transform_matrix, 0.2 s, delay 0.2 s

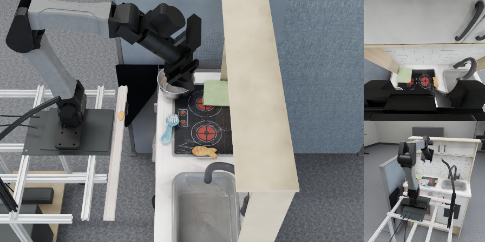R 351 -18 303, 74 -4 -67, -4 -100 2, 56. Camera 323 -844 1266, 1 58 -81, 100 0 1
matrix: 0.669 -0.037 0.743 0.351 -0.011 -0.999 -0.041 -0.018 0.744 0.019 -0.668 0.303; gripper: 0.056

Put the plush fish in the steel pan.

matrix: 0.832 -0.106 0.545 0.358 -0.086 -0.994 -0.063 -0.071 0.549 0.006 -0.836 0.184; gripper: 0.054
